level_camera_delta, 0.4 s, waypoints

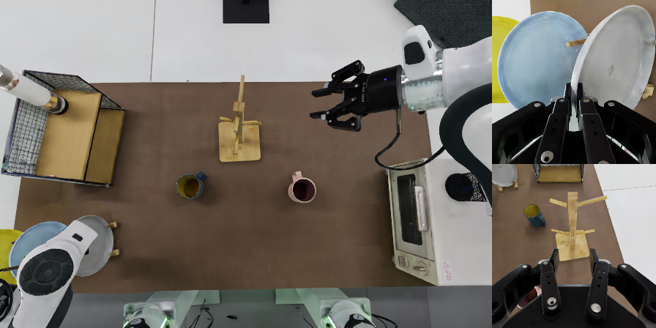R 163 485 208, -70 71 9, 13 -1 99, 47. L -523 691 -150, -58 81 -8, 80 59 12, 8. Camera 882, 1 99 15, 100 -1 0

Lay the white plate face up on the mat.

R500500500500500500501 L476431495499499500492
